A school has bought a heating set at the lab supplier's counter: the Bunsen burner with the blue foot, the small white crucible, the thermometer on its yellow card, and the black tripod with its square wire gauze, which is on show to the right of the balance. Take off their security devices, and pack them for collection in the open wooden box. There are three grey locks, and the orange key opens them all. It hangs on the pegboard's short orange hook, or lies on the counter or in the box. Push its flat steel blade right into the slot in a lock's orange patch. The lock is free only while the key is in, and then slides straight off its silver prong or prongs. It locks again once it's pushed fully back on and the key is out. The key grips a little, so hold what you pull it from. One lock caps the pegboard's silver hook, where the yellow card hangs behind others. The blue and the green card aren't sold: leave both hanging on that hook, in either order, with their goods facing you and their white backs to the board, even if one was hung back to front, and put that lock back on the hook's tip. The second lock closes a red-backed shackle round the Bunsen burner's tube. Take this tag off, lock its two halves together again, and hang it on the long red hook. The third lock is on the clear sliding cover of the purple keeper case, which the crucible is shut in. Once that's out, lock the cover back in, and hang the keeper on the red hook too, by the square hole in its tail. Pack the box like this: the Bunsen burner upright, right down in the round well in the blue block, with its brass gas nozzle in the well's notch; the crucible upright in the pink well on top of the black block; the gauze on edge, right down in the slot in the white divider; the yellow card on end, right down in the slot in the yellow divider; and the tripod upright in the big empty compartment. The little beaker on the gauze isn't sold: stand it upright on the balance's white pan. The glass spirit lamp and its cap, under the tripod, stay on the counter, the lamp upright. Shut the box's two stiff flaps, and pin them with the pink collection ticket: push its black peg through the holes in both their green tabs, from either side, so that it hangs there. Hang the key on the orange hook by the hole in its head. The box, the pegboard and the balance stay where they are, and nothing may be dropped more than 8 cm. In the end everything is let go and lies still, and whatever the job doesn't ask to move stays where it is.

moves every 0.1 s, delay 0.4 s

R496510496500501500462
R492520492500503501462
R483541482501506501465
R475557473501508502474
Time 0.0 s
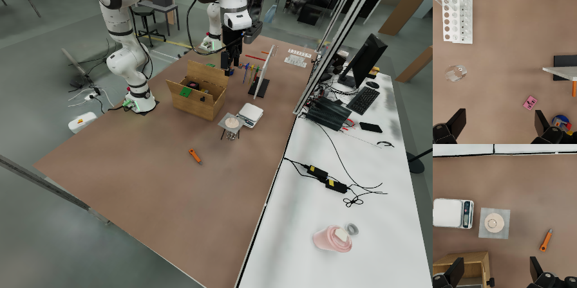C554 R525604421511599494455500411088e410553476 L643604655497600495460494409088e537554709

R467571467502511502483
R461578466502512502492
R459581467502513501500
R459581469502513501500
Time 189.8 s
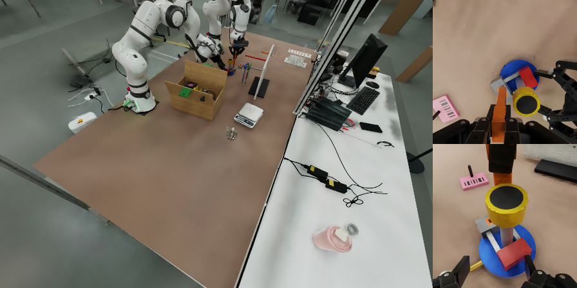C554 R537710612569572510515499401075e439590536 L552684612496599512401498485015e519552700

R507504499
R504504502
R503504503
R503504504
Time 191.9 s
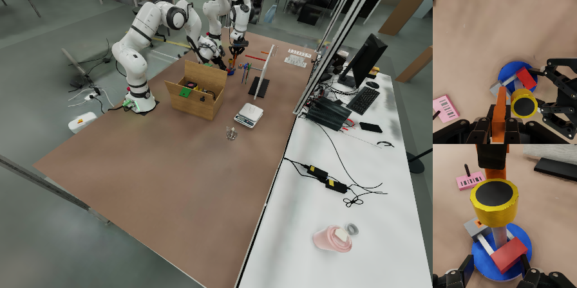C554 R539713611569571511516500401066e440592536 L552684612496599512401498485015e519552700

R491495490499500500511
R493495486
R494495482
R494495484
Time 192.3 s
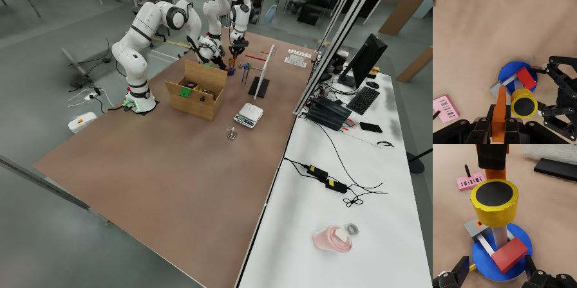C554 R539712611570571511516500401081e440592536 L552684612496599512401498485015e519552700

R493495486
R492496489
R491496491
R495497492
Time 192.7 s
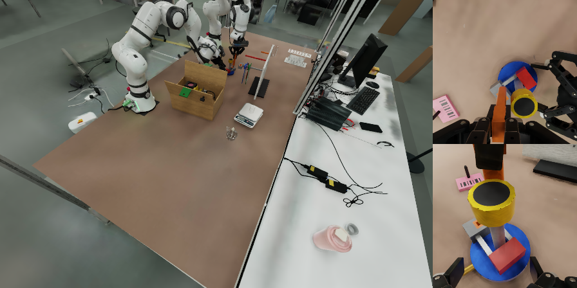C554 R539712610570570511516500401088e440592536 L552684612496599512401498485015e519552700

R499497493
R504497495
R508498496
R510499498
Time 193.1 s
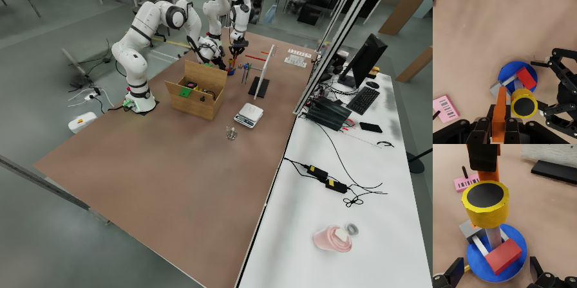C554 R539712609570570511516499401088e440591536 L552684612496599512401498485015e519552700

R512500499
R509502500
R506504501
R504506501
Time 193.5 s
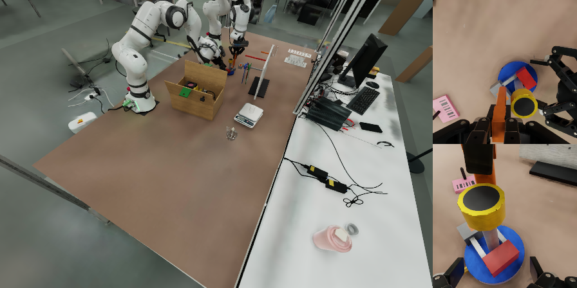C554 R540711608570570511515499401088e440591536 L552684612496599512401498485015e519552700

R502506501
R502506501
R502506501
R503506501
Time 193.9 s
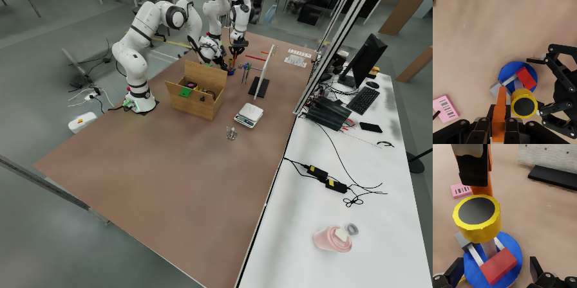C554 R542710608571570511515500401088e440591535 L552684612496599512401498485015e519552700

R502505502
R501503502
R500501502
hold
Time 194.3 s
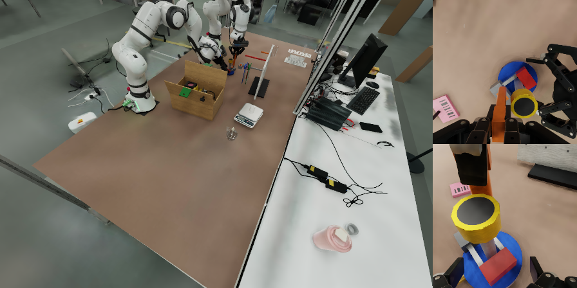C554 R543711608570571510515500401088e441592535 L552684612496599512401498485015e519552700

hold
hold
hold
hold
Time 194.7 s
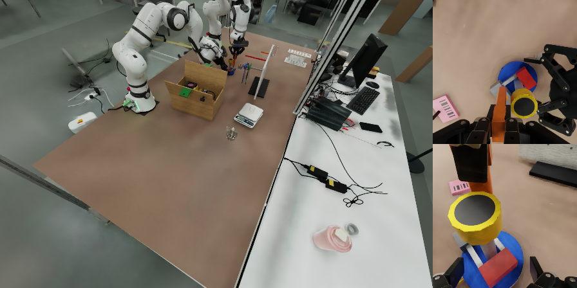C554 R543712608569571510516499401088e442593535 L552684612496599512401498485015e519552700

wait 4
R499500500500501499482
R499500502500501499482
R499500504500501499485
R499500505500501499494
R500500505
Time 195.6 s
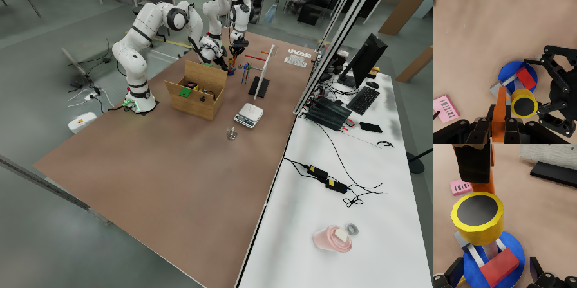C554 R543712608569571511516499401087e442593535 L552684612496599512401498485015e519552700

R500500503
R500500503
R498500504
R497500505
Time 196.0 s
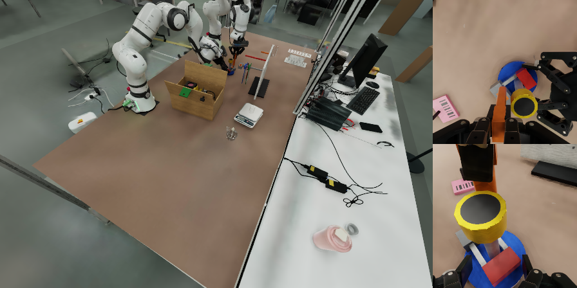C554 R543712609569571511516500401070e442593535 L552684612496599512401498485015e519552700

R496500505
R495500505
R494500506
R493500507
